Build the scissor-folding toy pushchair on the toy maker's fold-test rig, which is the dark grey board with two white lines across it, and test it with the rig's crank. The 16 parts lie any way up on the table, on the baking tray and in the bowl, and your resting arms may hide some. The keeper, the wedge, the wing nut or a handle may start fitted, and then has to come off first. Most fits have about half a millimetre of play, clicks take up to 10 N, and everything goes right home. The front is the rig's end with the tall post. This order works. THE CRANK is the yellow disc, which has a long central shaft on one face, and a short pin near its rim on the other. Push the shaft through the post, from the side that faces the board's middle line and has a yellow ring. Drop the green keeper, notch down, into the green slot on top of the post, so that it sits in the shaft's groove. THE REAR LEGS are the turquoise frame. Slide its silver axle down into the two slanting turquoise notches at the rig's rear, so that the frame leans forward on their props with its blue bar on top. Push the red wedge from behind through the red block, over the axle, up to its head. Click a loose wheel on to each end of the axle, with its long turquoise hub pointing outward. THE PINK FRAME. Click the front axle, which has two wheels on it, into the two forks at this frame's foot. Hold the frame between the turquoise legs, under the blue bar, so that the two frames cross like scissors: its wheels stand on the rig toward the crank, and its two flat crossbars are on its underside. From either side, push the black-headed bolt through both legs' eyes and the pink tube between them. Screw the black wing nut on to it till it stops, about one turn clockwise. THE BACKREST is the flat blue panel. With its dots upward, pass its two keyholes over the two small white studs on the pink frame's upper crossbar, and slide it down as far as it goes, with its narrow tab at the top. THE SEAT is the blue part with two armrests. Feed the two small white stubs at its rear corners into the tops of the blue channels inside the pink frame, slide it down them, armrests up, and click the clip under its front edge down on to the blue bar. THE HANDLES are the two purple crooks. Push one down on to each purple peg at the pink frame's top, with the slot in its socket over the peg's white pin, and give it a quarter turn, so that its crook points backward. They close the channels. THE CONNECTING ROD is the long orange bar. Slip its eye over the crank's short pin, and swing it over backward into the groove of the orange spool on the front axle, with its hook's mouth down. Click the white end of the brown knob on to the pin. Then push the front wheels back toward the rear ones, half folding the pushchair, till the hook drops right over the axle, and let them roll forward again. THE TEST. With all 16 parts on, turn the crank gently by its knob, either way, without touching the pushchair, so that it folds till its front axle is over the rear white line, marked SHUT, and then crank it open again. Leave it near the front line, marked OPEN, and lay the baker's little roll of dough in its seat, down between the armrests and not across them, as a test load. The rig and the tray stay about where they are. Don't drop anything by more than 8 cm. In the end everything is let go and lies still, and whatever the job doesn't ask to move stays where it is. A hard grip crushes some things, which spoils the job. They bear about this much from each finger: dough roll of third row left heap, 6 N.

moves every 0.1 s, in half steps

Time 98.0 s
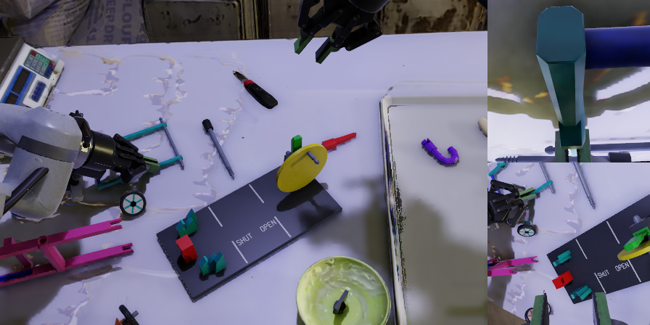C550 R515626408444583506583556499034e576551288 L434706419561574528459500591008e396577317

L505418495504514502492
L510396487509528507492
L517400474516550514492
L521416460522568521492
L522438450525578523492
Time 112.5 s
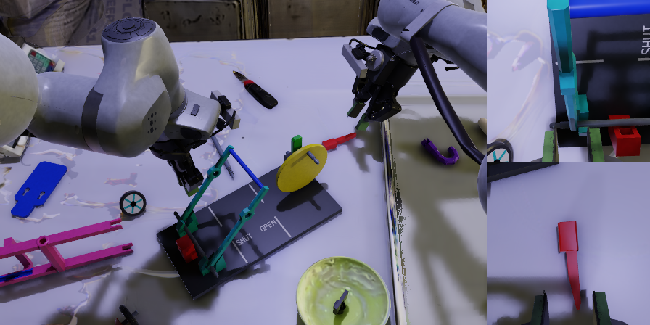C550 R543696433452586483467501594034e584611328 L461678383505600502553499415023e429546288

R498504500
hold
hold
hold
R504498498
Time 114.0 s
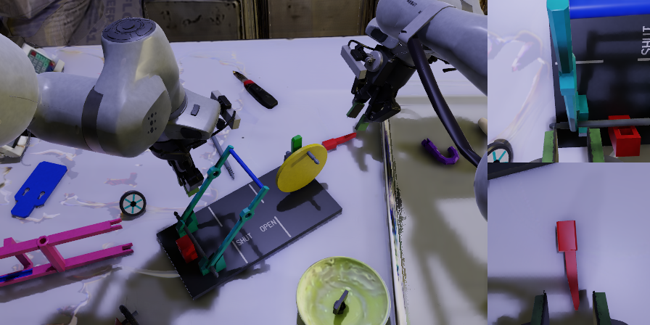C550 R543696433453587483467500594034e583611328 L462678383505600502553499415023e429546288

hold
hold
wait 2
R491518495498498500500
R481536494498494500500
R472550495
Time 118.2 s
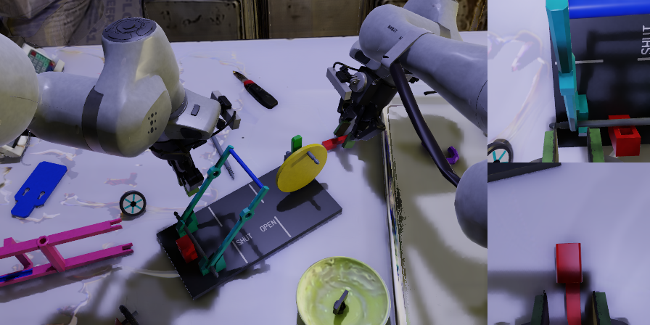C550 R536707431453586480463502593034e580620328 L462678383505600502553499415023e429546288

Re500492500
Re500492500
Re500492500
R500500502502502502466e502492500
R500500502502502502466e502492500
R498500500500500502468
R498498496500500502485
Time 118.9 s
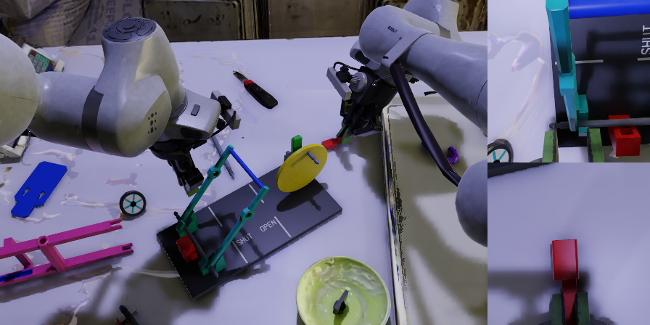C550 R537708432454587481464501593010e580620328 L462678383505600502553499415023e429546288

R498498496500500502490e502494500
R498498496500500502490
R498498498500500502490
hold
hold
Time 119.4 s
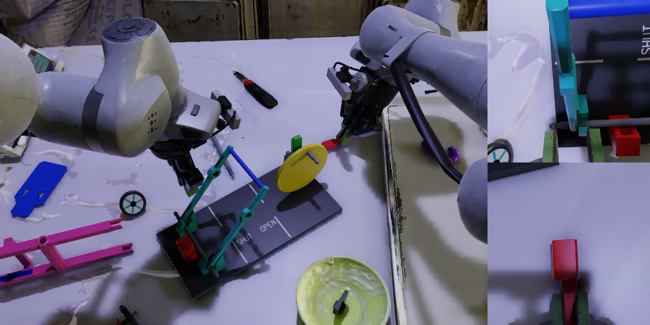C550 R537707431453586481465502593009e580618328 L462678383505600502553499415023e429546288

hold
hold
hold
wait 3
R498474502 L510476501502518502509
R498450502 L520454504502536504509
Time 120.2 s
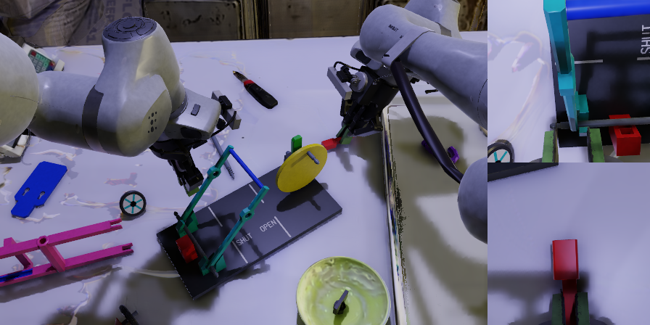C550 R537707431453586481464501593009e580618328 L462677383505600502552499415023e429546288

R489418491489506505490 L534420506503560506508
R479394475479514508490 L542394505505576509500
R462386449460530515490e519434492 L544376503507586511500
R450388432445542522490 L542368499507588511500
R439392416435548525490 L543368497507590511500
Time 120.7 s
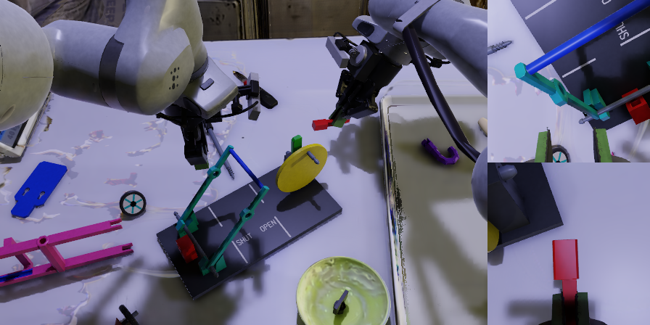C550 R531690429444580477474509596009e582610328 L470662386501600503507503400032e434544283

R438398408428550526490 L543372495507590509500
R439398406426552526490 L547374495505592507500
R437398406426552526490 L551378496505592507500
R439394404426552526490 L553378496505592507500
R439394404426552526490 L555380498503592506500
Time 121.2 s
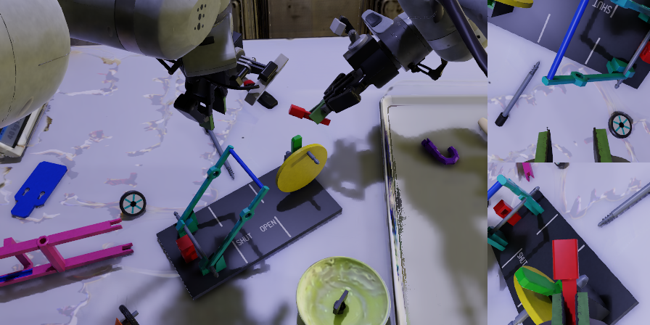C550 R517669414419551470500551586009e589593323 L478637388496600508444504417032e442542273

R439396406429552524490 L555380498504592504500
R439398404429552522490 L555380498502592504500
R439400406429550522490 L551392498502582502500
R439398406427550522490 L547404497502574502500
R440398408429550522490 L533438496500548500500
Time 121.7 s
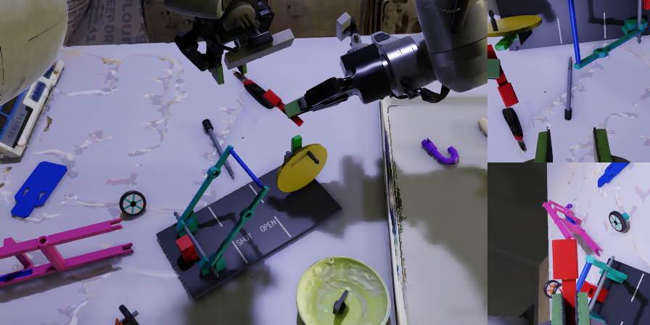C550 R505650401404522483510584554010e593573312 L487617390496599512410501456032e444542270

R440398410429550522490 L519468492500528498500
R442398411429550520490 L509488491498514498500
R442396411429548520490 L505498491498508496500
R451406420438542517490 L505500491498506496500
R458414429446536514490 L507500491498504496500
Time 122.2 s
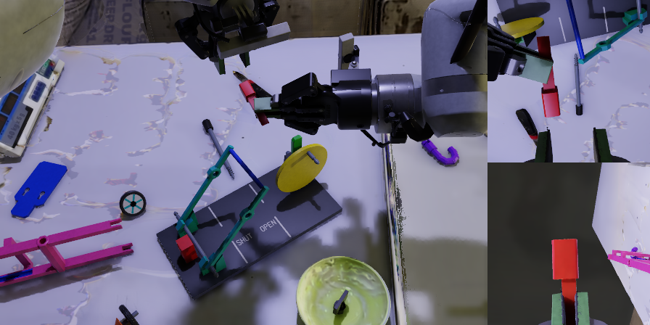C550 R493633387401503510504599512009e590556294 L488614390496599512407501464032e444542270

R475438453465522508490 L509500491
R487456474479510504490 L507500491
R495464495490502503490 L503500492
R495468509493500505490 L498500496
R490468515495500505490 L495500495
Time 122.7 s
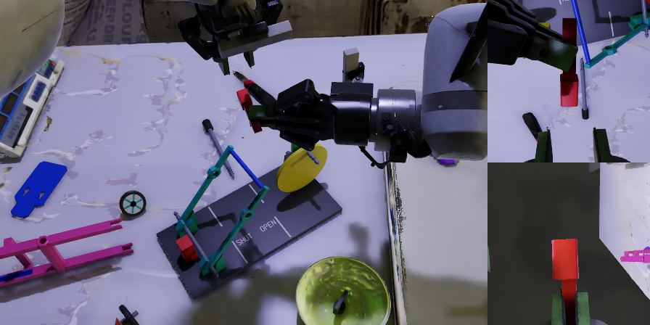C550 R493631381402504518505600501009e586549284 L489614389499599512406503465032e444542270

R486468514495498505490 L494502497
R484468512497498506490 L496504498
R487472511 L498504498
R493480509
R497490506
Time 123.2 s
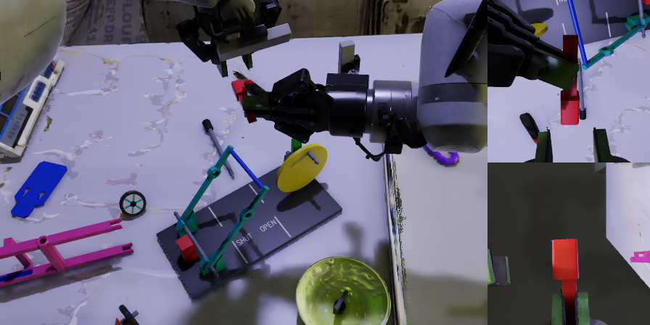C550 R491627382402503517503600500009e586549284 L489614388498599512406502465032e445542269

hold
hold
hold
hold
hold
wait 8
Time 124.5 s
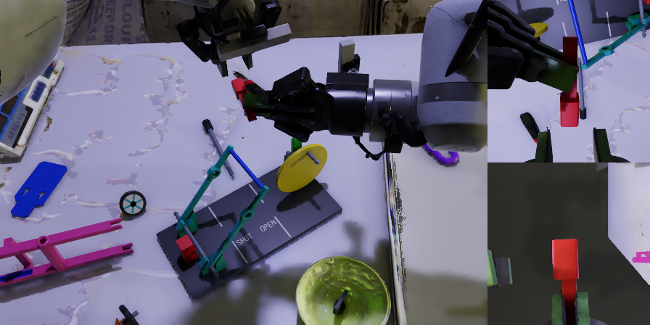C550 R491627382402502517502600499009e586549284 L489614389498599512406502465032e445542269

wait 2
L499522506500504496500
L499546512501510490500
L498564514501512490500
L494576513499510490500
L497572510499506494500
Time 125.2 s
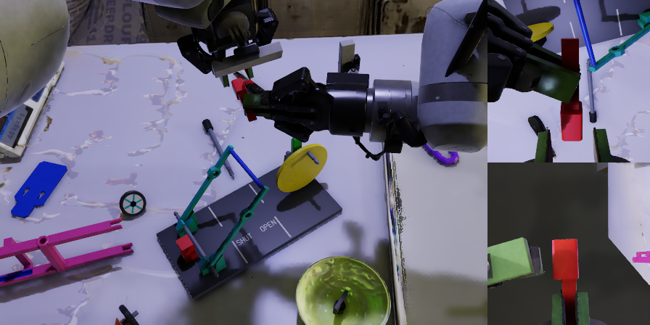C550 R491627383402502517502600499009e586549284 L488622390503599514405507468032e444542269

L503566508498506496500
L507546507498504496500
L507528505
L509516505
L510508503
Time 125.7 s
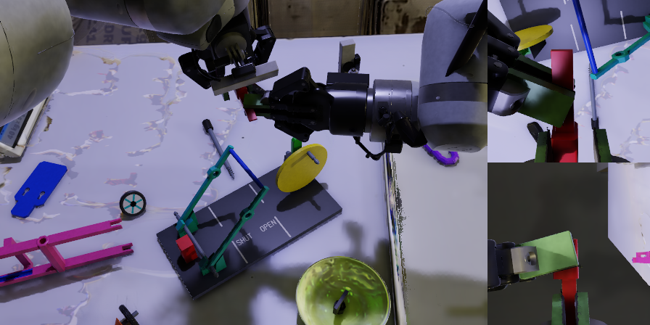C550 R491627383402502517502600500009e586549284 L488628391504599514406508468032e443542271

L510508503
L510508503
L510508503
L508506503
L505504505
L504500504
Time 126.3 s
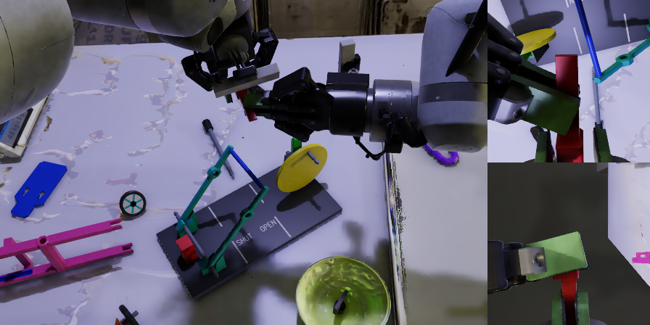C550 R491627383402502517502600500009e586549284 L489629391505599513405509470032e443542272

L502496504
L500494504
L498494504
L498496502
L496498500
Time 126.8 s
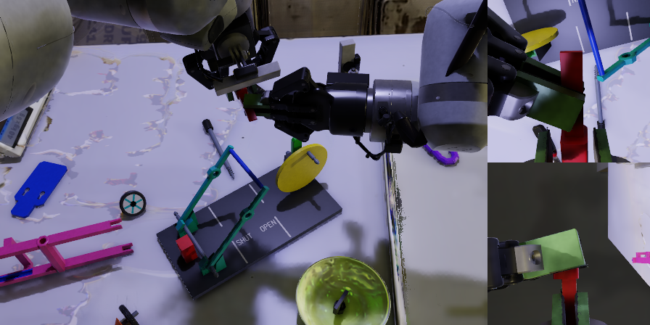C550 R491627383402502517502600500009e586549284 L489629391506599513405510470032e443542272

hold
hold
hold
L498500498498500502469
L498500498498500502469
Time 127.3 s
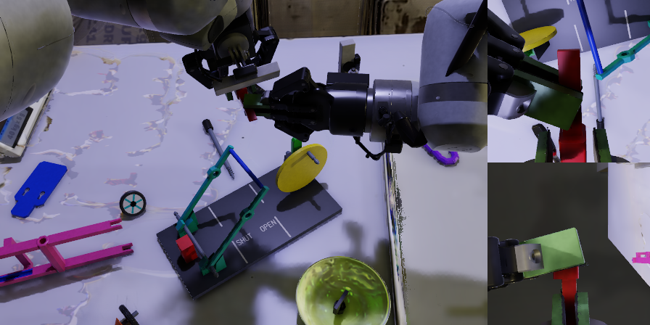C550 R491627383402502517502600500009e586549284 L489629392505599513405509471025e443542272

L498500498498500502469
L500500498498498500483
L500500498498498500483
L500500498498498500483
hold
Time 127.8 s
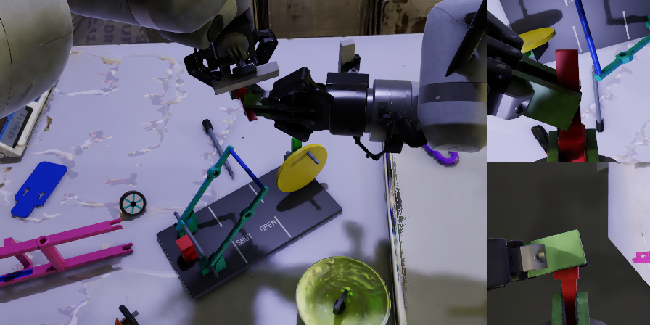C550 R491627383401502517502600500009e586549284 L489629392505599513405508471018e442542273

hold
hold
hold
hold
hold
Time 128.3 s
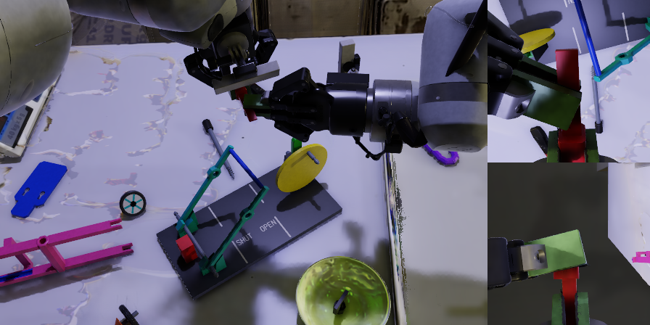C550 R491627382401502517502600500009e586549284 L489629391505599512405508470018e442542273

hold
hold
R500500500500500500514
R500500500500500500514
R500500500500500500514
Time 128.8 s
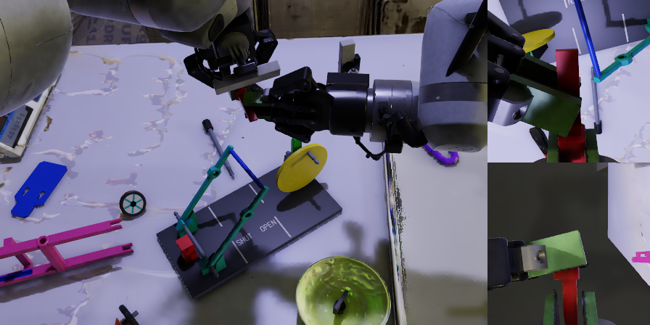C550 R491627382401502517502600500021e586549284 L489629391505599512405508470018e442542273

hold
hold
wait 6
R529500495
R560500489
R586498484
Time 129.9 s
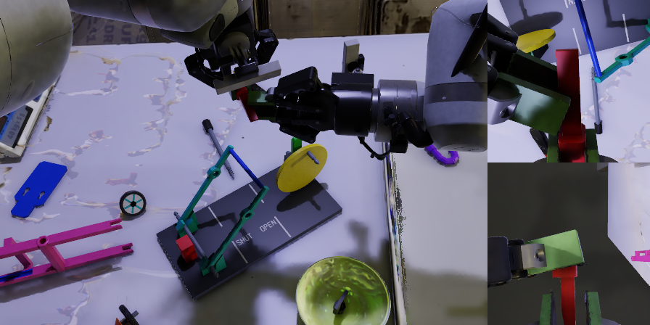C550 R494627382401502516502600500023e587549284 L489629391505599512405508470018e442542273

R605496478
R581494479
R548494482
R518496484
R502496484
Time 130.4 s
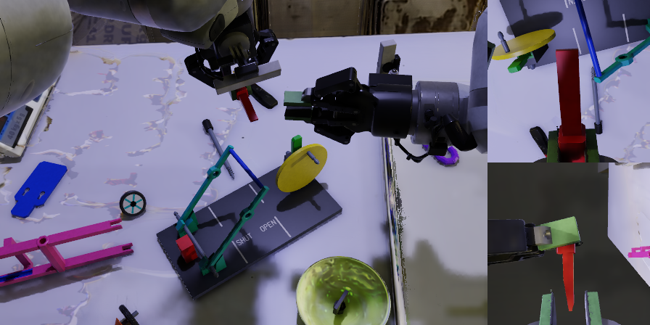C550 R506627381402501517501600501023e588547281 L489629391505599512405508470018e442542273

R501498488
R503498494
R504498498
R506498503
R504500504
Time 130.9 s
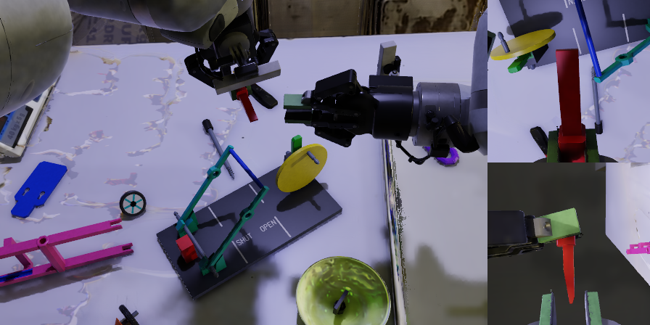C550 R506626379401502517502600500023e587547279 L489629391505599512405508470018e442542273

hold
hold
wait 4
R505512525498496484500 L483518488500484500490
R511524548496490465500 L469538476500468500490
R518536587495486443500 L443568455498442502490
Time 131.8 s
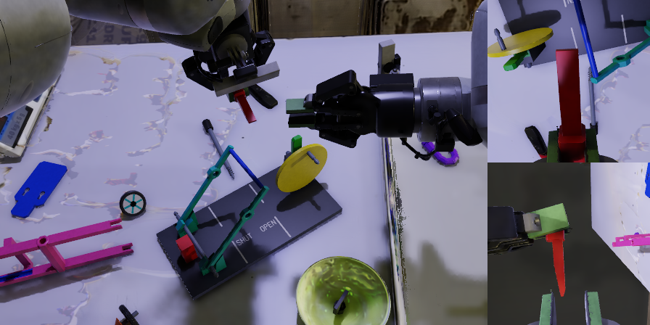C550 R507630380402513512513599498023e588547280 L487631391504599512407508464018e442542273

R522540619494484429500 L425592435498424502490
R518546641495484421500 L413602419498412504490
R512552650495482421500 L406604412498406504490
R503554641496484431500 L402600410499404506490
R499556631497486441500 L400598412499402506490
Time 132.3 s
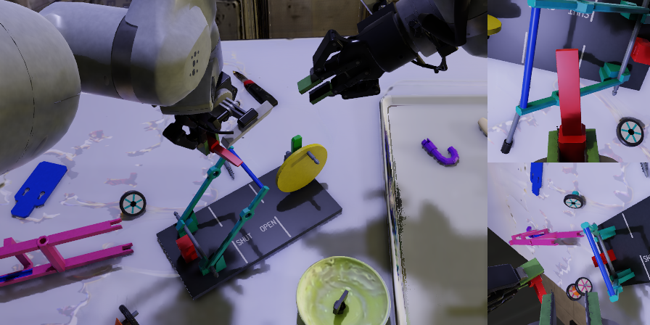C550 R514635396419559499559581499023e587551287 L475648381499600508432505427018e445542268

R492548600498492466500 L402598412500402504490
R488536569500496484500 L403600414500404504490
R489524543 L405602414500404504490
R493516527 L407602415499404506490
R492508519 L409602415499402506490
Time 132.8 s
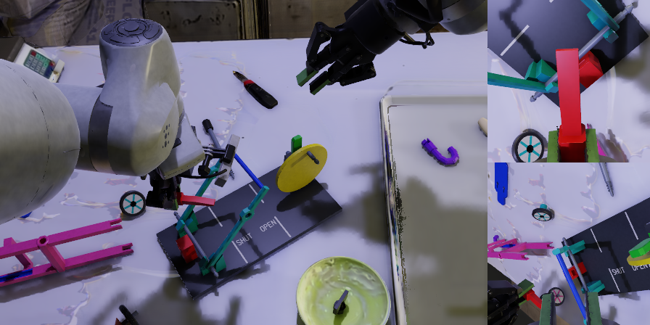C550 R514641406429570496570571500023e586557297 L456669366493600502488501401018e448542265

R488506517 L409600417499402506490
R486506512 L411602419500404504490
R489508509 L411604419500404504490
R493506507 L433602434498422502490
R500504504 L454600448498440500490e412502578
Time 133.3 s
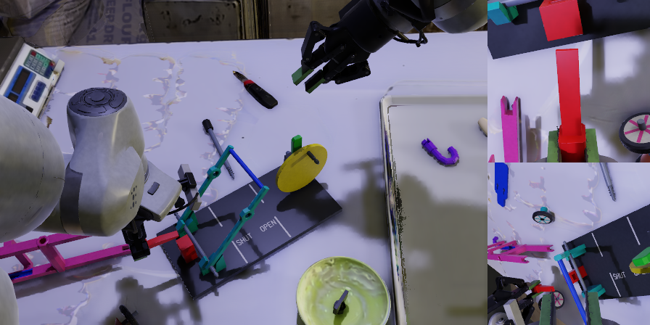C550 R512642408429570496571571500023e586559299 L439686354489599496541501409018e445542270

L483588470498462498490
R504498498 L508580483499476494490
R502496496 L521558490497486490490
R500496496 L525538495497490490490
R500498496 L516518500499492492490
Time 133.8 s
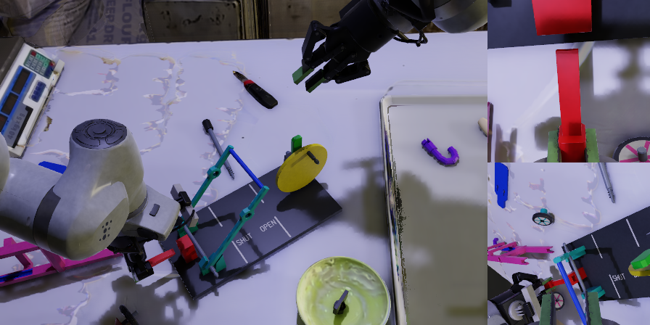C550 R513642409429570496570571500023e586559300 L437698351491599494551500414018e429543282

R500498496 L508506501500492498490
R500498496 L502502500502494502490
R500498496 L500500498502494502490
R500498496
R500498496 L500502496
